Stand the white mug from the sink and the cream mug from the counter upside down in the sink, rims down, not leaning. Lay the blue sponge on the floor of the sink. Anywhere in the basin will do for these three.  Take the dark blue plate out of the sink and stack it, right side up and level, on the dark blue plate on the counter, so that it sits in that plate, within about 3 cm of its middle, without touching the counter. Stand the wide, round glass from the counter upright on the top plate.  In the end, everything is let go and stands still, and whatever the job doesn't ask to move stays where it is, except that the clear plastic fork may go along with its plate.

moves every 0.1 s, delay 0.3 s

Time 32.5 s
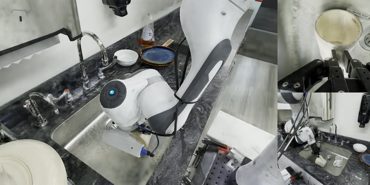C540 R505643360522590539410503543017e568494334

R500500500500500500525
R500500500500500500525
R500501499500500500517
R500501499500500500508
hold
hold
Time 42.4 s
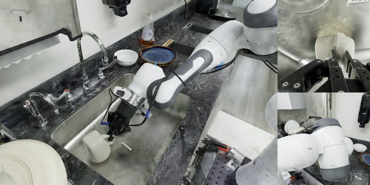C540 R473654356450573453565495424017e602548391

R489507505501501504490
R489504505501501504490
R489503504501501504490
R490503504501501503490
R490503504501502503490
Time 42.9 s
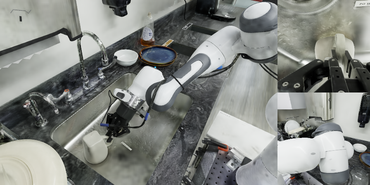C540 R472656357449571452565496424017e602551392

R491502504500502503490
R493501503
R495500502
R498499501
R500498501
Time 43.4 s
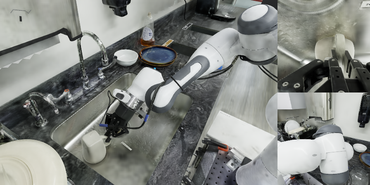C540 R470657357447571453566499425017e602553392

R501497501
R501497500
R501497500
R501497500
R502497500
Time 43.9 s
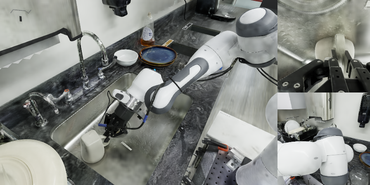C540 R469658358446570453564499424017e602556392

R502497500
R502497500
R502497500
R502498500501500500528
R502498500501500500528
R502499499500500500528
R504501498500499499519
R505503499500499499510
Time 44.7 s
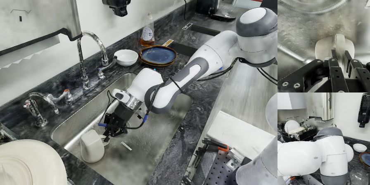C540 R469657358445570454564499423021e602555392

R504504499
R504504500
R503504500
R503504500
R502503500
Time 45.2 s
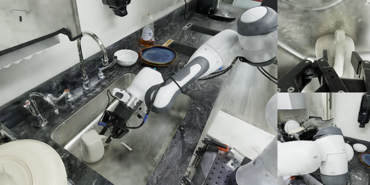C540 R469656358445570454564500423045e602555392

R501502500
hold
hold
hold
hold
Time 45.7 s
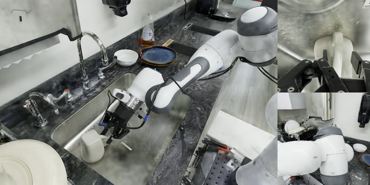C540 R470657358446570454564499424045e603555392

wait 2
R501497502
R503495504
R508488508
R513481512
R519475515504497501500
R524473516509494502500
R529478518521487503500
R533483519531480504500
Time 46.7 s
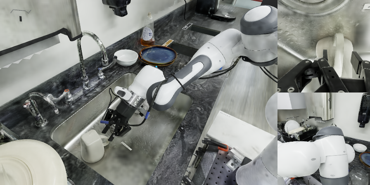C540 R472654362446571454565500424045e606552392

R537486521538473502500
R539486524542470500500
R541486528543468498500
R544487531544467497500
R546486533543465495500
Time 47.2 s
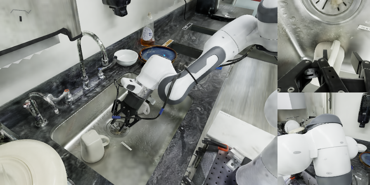C540 R482649369451580466579524443045e611540389

R547485534543465493500
R547483535541464491500e477429447
R548482535540464490500
R545481533537466489500
R541481530534468490500
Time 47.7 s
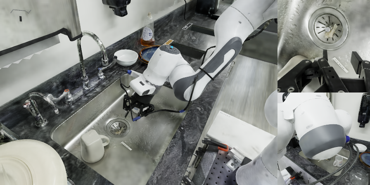C540 R498647382465593496594535501045e608518378

R535482524528472490500
R530484520523476491500
R521487512516483493500
R515490507511487495500
R508494501506492497500
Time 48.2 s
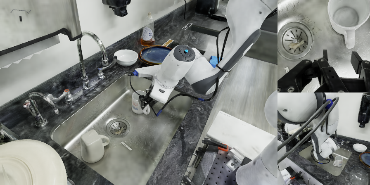C540 R515643396474593527586509550045e604501364

R503496498502496499500
R499498495
R497499494
R497500494
R497500494
